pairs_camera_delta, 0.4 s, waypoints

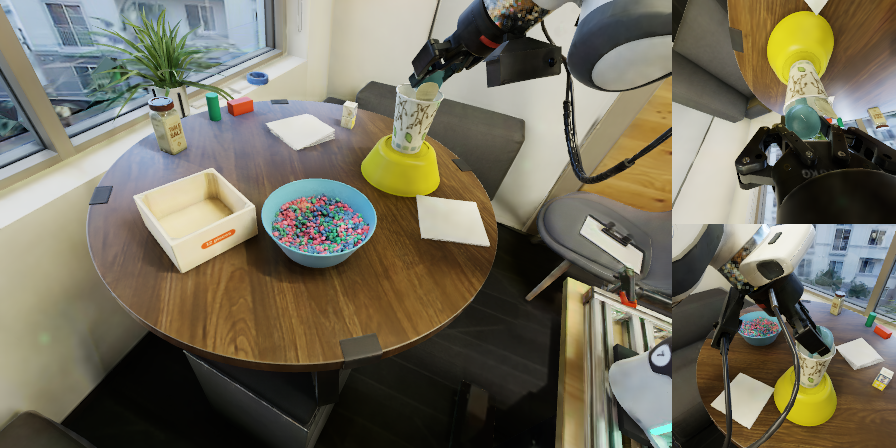R 167 -263 589, -36 16 92, -87 29 -39, 61. Camera 396, 9 -72 -68

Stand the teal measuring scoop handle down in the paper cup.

position x=-1 y=+4 z=+0 rotation rx=+0.8 ry=-1.3 rz=+0.8 grip=-40
